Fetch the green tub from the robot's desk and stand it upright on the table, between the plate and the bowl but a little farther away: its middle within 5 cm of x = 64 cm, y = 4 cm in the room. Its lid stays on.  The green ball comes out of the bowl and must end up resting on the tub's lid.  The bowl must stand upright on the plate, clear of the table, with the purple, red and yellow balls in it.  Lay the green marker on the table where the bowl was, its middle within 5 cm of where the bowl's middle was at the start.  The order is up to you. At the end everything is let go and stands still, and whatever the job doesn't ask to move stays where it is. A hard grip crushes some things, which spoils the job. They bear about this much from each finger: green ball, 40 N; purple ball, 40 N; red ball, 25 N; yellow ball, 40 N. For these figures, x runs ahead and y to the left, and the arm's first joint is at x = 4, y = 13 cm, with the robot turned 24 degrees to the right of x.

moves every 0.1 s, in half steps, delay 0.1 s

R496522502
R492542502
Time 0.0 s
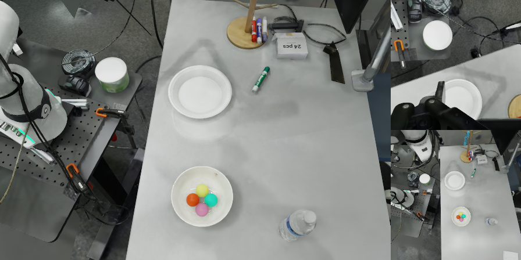C563 R457622405481592535537474589088e350561377

R484588507496504504500
R478622509492506506500
R473652514490508509500
R469666516489510511500
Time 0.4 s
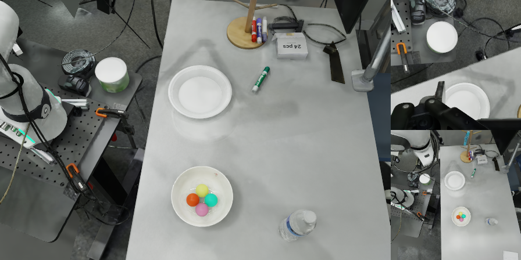C563 R455637406478592532539478589088e351560378

R469670516489512513500
R469672518491514513500
R469670518491514513500
R469670518489516513500
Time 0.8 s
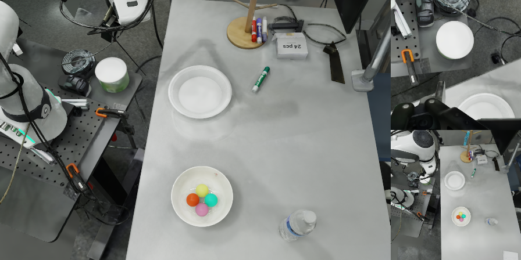C563 R450662407473592527544486589088e356559379

R469670518489516515500
R471670520489514515500
R473664520491514515500
R473660522491514515500
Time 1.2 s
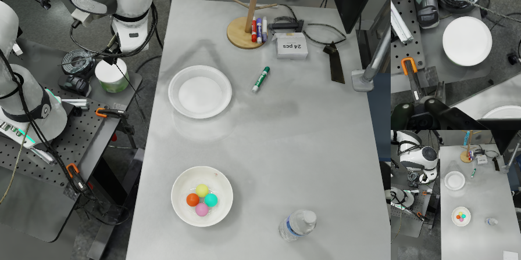C563 R446684408470592523549494587088e366556380

R479630519495510512500
R485604519497508510500
R493564518500506506500
R499534516500506502500
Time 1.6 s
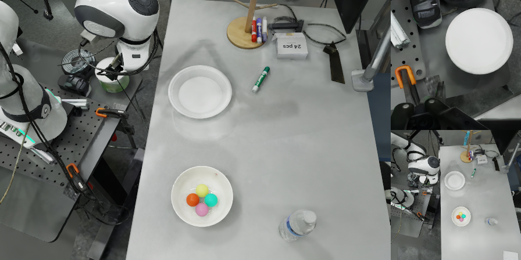C563 R442703409465591521552500585088e384554380

R505512514
R509500514
R509496514
R509496514
